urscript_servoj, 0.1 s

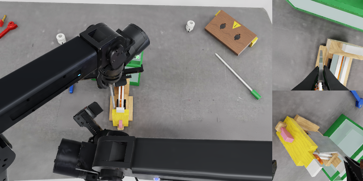R joints 80 102 84 -58 44 -52, 186 37 161, 68 5 -73, 58 57 57, 91. L joints -45 114 107 -73 -13 -53, 320 33 143, 27 5 -96, 16 -99 -1, 4. Camera 1 4 704, 46 -7 -89, -4 -100 5
servoj([1.4037, 1.7847, 1.4731, -1.0149, 0.7763, -0.9105]) # right
rq_move(51) # right
servoj([-0.7816, 1.9837, 1.8703, -1.2735, -0.2338, -0.9331]) # left
rq_move(246) # left

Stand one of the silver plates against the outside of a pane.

servoj([-0.7971, 1.9857, 1.8757, -1.2512, -0.2210, -0.8592]) # left
rq_move(255) # left
